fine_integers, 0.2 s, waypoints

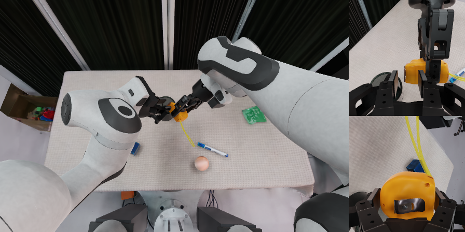R 464 8 191, -39 59 -71, -40 59 71, 65. L 471 68 243, 38 -59 -71, -83 -56 2, 28. Camera 199 35 847, 36 -1 -93, 4 -100 3
46425,818,19111,7941,-25966,-10753,6461,47091,6821,24328,23013,-12158,9380,2784

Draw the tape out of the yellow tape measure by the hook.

46381,506,18932,7937,-25946,-10708,2441,47574,6696,23919,23073,-12215,9453,2785
